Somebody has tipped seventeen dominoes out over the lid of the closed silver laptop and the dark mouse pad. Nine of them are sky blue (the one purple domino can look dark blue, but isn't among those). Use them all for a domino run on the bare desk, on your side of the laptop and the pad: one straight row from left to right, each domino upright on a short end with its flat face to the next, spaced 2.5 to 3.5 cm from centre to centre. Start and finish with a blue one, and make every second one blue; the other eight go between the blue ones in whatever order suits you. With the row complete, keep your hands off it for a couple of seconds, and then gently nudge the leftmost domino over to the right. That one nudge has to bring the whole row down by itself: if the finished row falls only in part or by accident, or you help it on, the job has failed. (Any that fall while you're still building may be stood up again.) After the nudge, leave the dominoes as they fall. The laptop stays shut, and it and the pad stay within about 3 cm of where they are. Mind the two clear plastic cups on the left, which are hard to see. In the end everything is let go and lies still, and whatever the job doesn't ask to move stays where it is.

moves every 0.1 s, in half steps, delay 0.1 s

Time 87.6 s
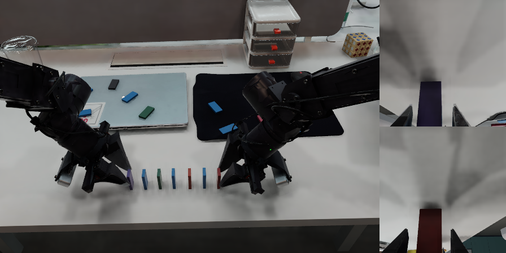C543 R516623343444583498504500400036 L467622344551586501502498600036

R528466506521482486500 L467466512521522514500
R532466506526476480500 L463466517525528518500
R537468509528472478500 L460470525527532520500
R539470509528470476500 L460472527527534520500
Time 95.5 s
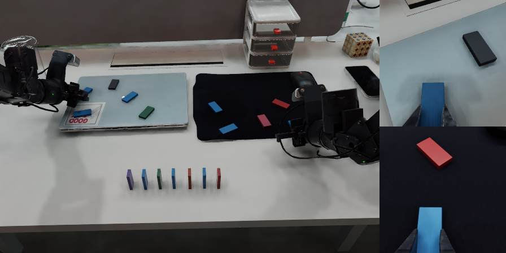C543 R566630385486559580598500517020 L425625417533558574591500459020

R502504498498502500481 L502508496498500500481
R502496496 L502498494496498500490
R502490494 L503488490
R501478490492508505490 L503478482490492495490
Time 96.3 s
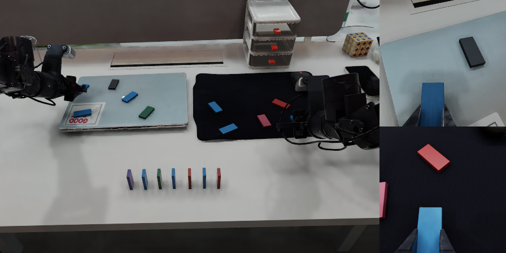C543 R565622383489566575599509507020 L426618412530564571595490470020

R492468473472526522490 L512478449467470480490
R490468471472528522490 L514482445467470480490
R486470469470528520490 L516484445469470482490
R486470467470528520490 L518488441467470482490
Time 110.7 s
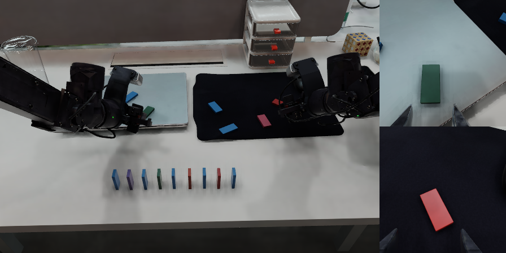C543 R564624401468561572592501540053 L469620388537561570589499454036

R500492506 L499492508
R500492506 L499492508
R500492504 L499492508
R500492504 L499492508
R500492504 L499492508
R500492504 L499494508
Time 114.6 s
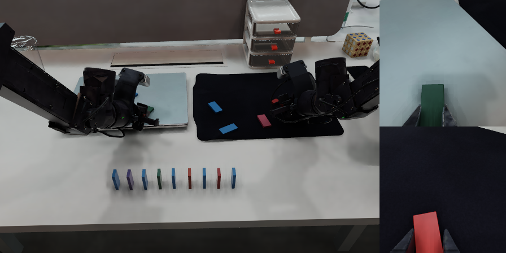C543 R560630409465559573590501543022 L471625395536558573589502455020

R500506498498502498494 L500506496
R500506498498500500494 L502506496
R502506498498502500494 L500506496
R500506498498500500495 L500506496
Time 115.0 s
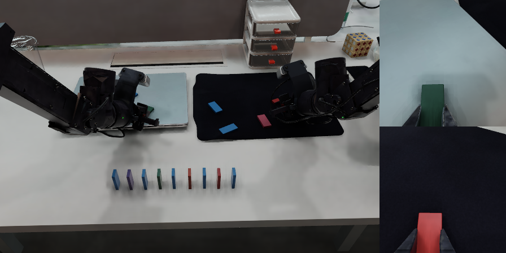C543 R560630409465559573590501543020 L471625395536558573589502455020

R502506498498500500495 L500504496
R502498496496502500507 L500498494496500498500
R502488494 L499492492
R505478486490508503500 L497482488488494495500
R507466482487514507500 L495472486485488491500
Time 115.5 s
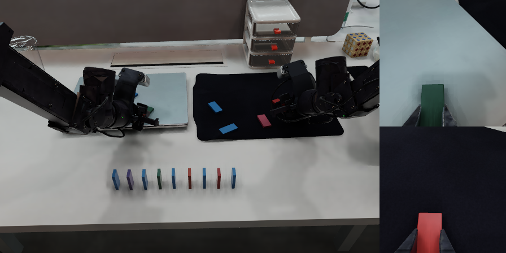C543 R561627408466561572591503541020 L470624393535561571590498457020

R510464477479522512500 L491464483479480486500
R508468469473528516500 L489462481475474482500
R507470460469530518500 L486466475471470482500
R505474456467530518500 L484470471471470482500
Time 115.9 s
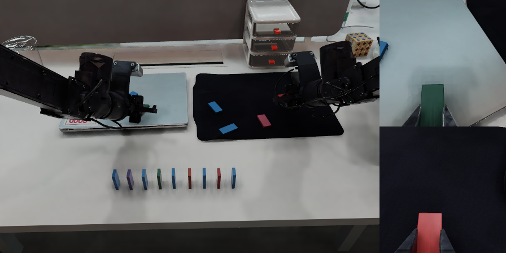C543 R562620402471568567595517525020 L468618390531569566595484473020

R505476454467530518500 L482474469471470482500
R504480450467532518500 L482474469471470480500
R502482448469532518500 L480476466469470480500
R500484446469532518500 L479478464469468482500
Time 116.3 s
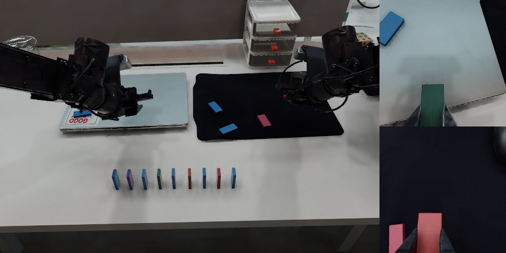C543 R562616395474576559596528506020 L466614385528576559595471492020

R498486446469530518500 L481482460469470482500
R496488446469530518500 L481484460471470480500
R494490445469532518500 L479484460471470480500
R492490445467532518500 L481484460471470480500
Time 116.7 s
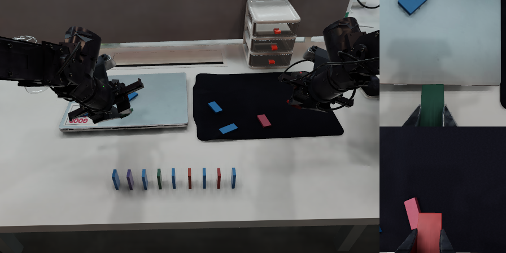C543 R561613384474584548590539480020 L462612377526584548590461519020

R488492445467532518500 L483486459469470480500
R488494443469530518500 L481490458469470480500
R484498443469530518500 L481492456469470480500
R482498443467530518500 L483492457469470480500
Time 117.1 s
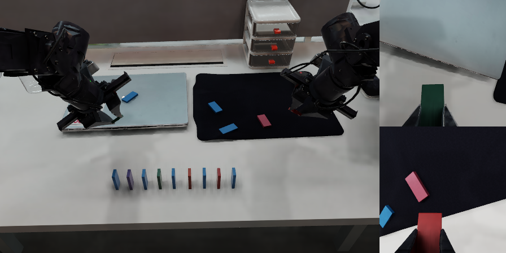C543 R559611376473588539581543459020 L459611371528588538581457540020

R478500442467530518500 L485492457471470480500
R478500444467530518500 L485494457471470482500
R476500446469530518500 L483496457469470482500
R474504446467530518500 L485498455469470480500
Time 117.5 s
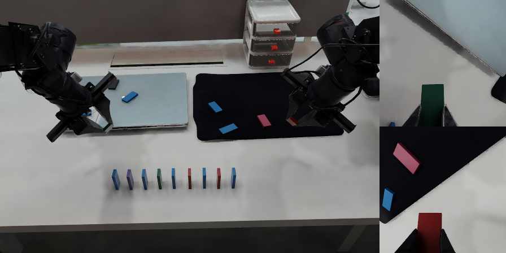C543 R554611367469591527567541438020 L455610364531591528566458562020

R472506448467530518500 L485498455469470480500
R472508446467532516500 L487500455469472480500
R472510448467532516500 L489504453469472480500
R470510450467530518500 L489508453469470480500
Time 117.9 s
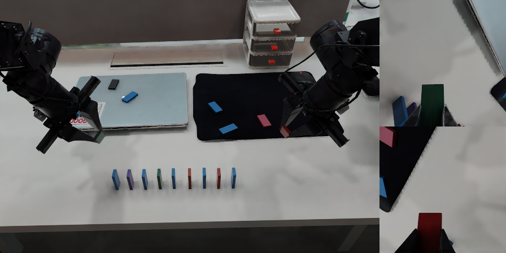C543 R548612358462591516547534419020 L452611356539591516546466582020

R470514452465530517500 L491510453469470480500
R468514451465530517500 L493510455469470480500
R465516453467530516500 L497514458469470480500
R465518457467530516500 L499518458467470480500
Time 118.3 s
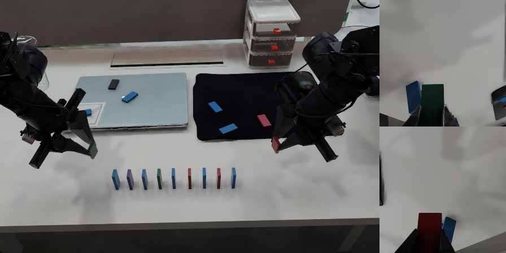C543 R541614350454588506528521406020 L450614349546588509526477594020

R466518465471530516500 L503522462469472480500
R468518470471528516500 L506522468471474480500
R479512480481518509500 L508512479481484487500
R483512485483514507500 L507512484483486489500
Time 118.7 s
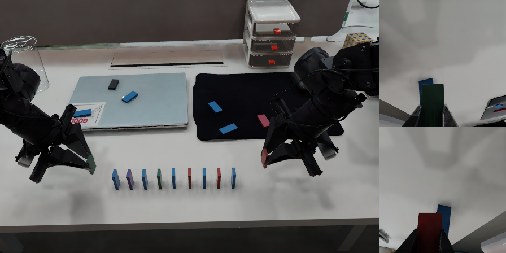C543 R536616346447585502514511402020 L450618346552585504512488598020

R485518485483512507500 L509512487485486489500
R485518483483510507500 L507512486487488491500
R489516487488510505500 L509508491489490491500
R489514489488508503500 L509508493489492491500
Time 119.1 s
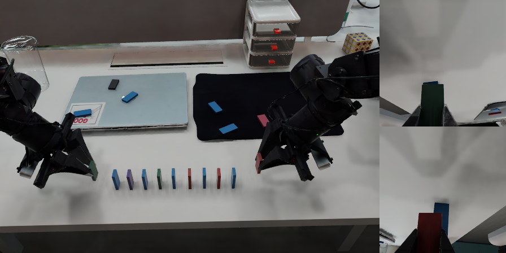C543 R534618345443582500508505400020 L451620344556583502506494600020

R489516489488508503500 L509510491489492491500
R493512489490506501500 L507504492492494493500
R495512490492504501500 L507504492494494496500
R495514490492504501500 L508506495492494495500
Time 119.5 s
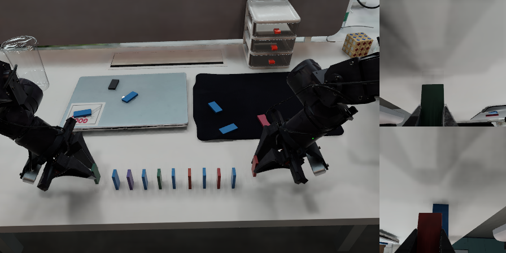C543 R532620345442581499504502400020 L452622344558582501502498600020

R495514490492504501500 L508504495492494495500
R497510492492504499500 L506500494494496494500
R499508492494502500500 L507498492496498496500
R499506490 L507498492
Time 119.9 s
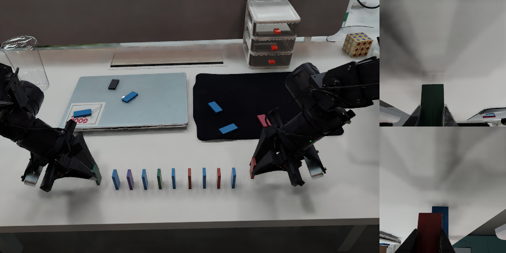C543 R531621345441581499502500400020 L452623344558581501500499600020

R501506492 L505498492
R501506490 L502498494
R501506492 L502498494
R501504492 L504496494
R501504492 L505496492
R501504492 L505498492
R501504492 L502498494
R501504490 L504496494
R501504492 L504496494
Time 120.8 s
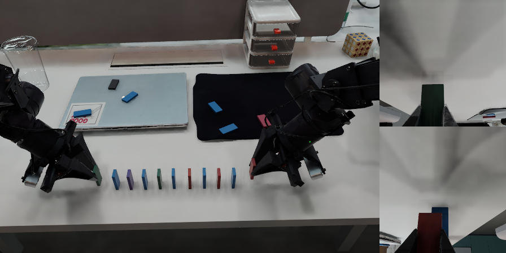C543 R531621344441581499502500400020 L452623344558581501500499600020

R500504494 L504496494
R500502494 L502496494
R500502494 L502496494
R500502494 L502496494
R502502494 L504498494
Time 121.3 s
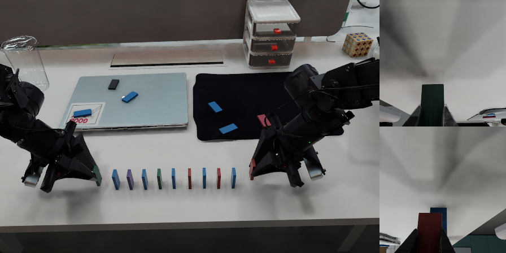C543 R531622344441581498502499400020 L452623344558581501500499600020

R502502494 L504498494
R502502494 L502498496
R502502496 L502498496
R500502496 L502498496
R500502496 L502498496
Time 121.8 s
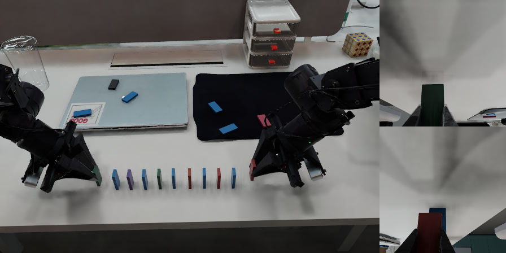C543 R531622344441581498502499400020 L452623344559581501499500600020

L502498496
L502498496
hold
hold
